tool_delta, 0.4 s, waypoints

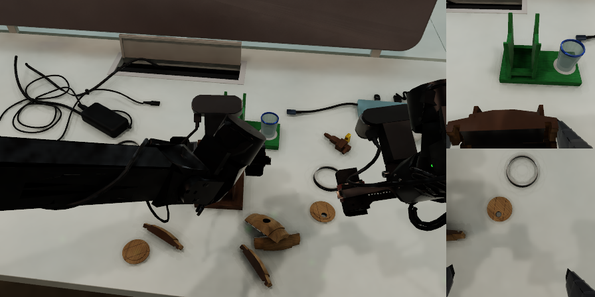R 226 462 344, -8 88 46, 99 0 17, 88. L -7 512 484, 5 53 85, 100 0 -6, 80. Camera 611, 0 73 69, 100 0 0

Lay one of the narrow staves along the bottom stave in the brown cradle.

R500500500500500500500 L495503504499499500488
